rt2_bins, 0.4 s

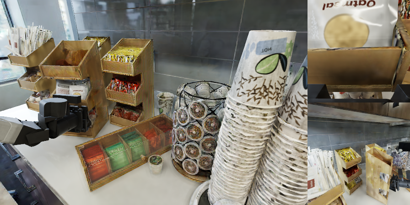R 444 51 60, 87 43 -24, 43 -90 -3, 38. Camera 117 -537 440, 74 52 -43, 57 -82 -2

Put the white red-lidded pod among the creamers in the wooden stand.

0 90 109 159 129 126 126 120
